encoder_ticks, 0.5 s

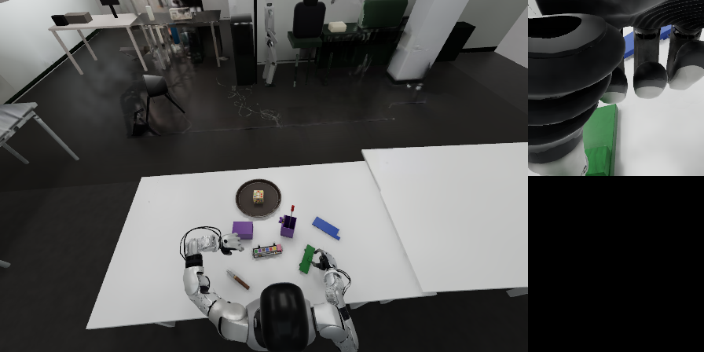R joints 25 -29 -3 -36 -28 37 21, 256 -195 42, 33 61 -72, -89 46 -1, 39, tips -9 -75 133, -9 -127 132, 4 -79 86, 19 -84 84, 33 -87 74. L joints -49 56 -29 38 36 -83 -24, 285 167 121, -1 -1 -100, 26 -97 1, 32, tips -13 74 135, -14 119 134, -1 79 85, 14 83 83, 28 83 77. Camera -73 42 1062, 64 -2 -77, -6 -100 -2
2328,1722,2012,1639,1734,2463,2287,39,-9,-75,133,-9,-127,132,4,-79,86,19,-84,84,33,-87,74,1493,2689,1716,2485,2454,1105,1775,32,-13,74,135,-14,119,134,-1,79,85,14,83,83,28,83,77

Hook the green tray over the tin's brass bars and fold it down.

2337,1731,2022,1658,1728,2447,2268,38,-9,-75,133,-9,-127,132,4,-79,86,19,-84,84,33,-87,74,1493,2689,1716,2485,2454,1105,1775,35,-13,75,135,-14,119,134,-1,79,85,14,83,83,28,83,77
